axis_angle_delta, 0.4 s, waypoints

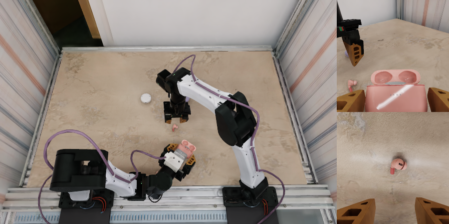R 292 -32 76, -16 6 -99, 7 -100 -7, 37. L 140 -58 120, 80 -58 -17, -59 -81 -2, 60. Camera -167 -7 962, 49 0 -87, -1 -100 -1

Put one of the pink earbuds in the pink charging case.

right position: -0.2 -0.3 -1.2; rotation: -1.00 0.01 -0.09 2.7; gripper: 3.7
left position: 0.0 0.0 0.0; rotation: -0.21 -0.02 0.98 0.2; gripper: 1.9
